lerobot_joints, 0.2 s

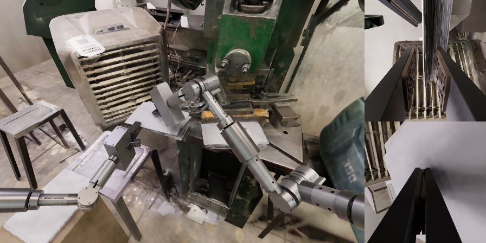R joints 152 -116 -88 -68 9 72 87, 662 108 80, 55 46 -69, -53 -45 -72, 0. L joints 62 71 -21 -99 67 64 -25, 593 177 61, 95 -31 3, 3 1 -100, 16. Torso joints 142. Base. Head 0 42. Camera 82 -2 544, 74 0 -67, -1 -100 0
{"right_j1.pos": 152.1, "right_j2.pos": -116.0, "right_j3.pos": -88.0, "right_j4.pos": -68.0, "right_j5.pos": 9.2, "right_j6.pos": 72.4, "right_j7.pos": 87.3, "right_grip.pos": 0, "left_j1.pos": 62.3, "left_j2.pos": 71.4, "left_j3.pos": -21.0, "left_j4.pos": -98.7, "left_j5.pos": 66.6, "left_j6.pos": 64.0, "left_j7.pos": -24.6, "left_grip.pos": 21, "t1.pos": 142.0, "forward.pos": 0.0, "left.pos": 0.0, "turn_left.pos": 0.0, "pan.pos": 0.0, "tilt.pos": 41.9}

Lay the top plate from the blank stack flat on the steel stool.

{"right_j1.pos": 152.1, "right_j2.pos": -116.0, "right_j3.pos": -88.0, "right_j4.pos": -68.0, "right_j5.pos": 9.2, "right_j6.pos": 72.4, "right_j7.pos": 87.3, "right_grip.pos": 0, "left_j1.pos": 61.5, "left_j2.pos": 71.7, "left_j3.pos": -21.3, "left_j4.pos": -97.9, "left_j5.pos": 66.0, "left_j6.pos": 63.6, "left_j7.pos": -25.5, "left_grip.pos": 0, "t1.pos": 142.0, "forward.pos": -0.1, "left.pos": 0.1, "turn_left.pos": 0.0, "pan.pos": 0.0, "tilt.pos": 41.8}
